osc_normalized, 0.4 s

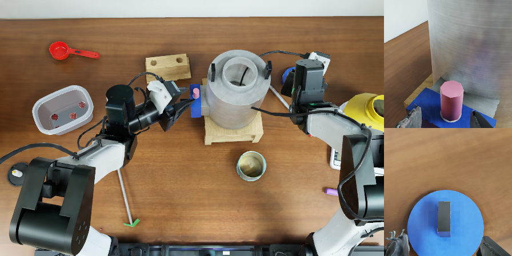R 479 -268 93, 74 -26 -62, -35 -94 -2, 37. L 384 57 168, 53 -82 -23, -84 -55 1, 35. Camera 30 33 898, 35 1 -94, 1 -100 -1

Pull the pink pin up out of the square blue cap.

[0.000, 0.000, 0.000, 0.000, 0.000, 0.000, 0.21, 0.035, -0.059, -0.011, 0.000, 0.000, 0.000, 0.29]
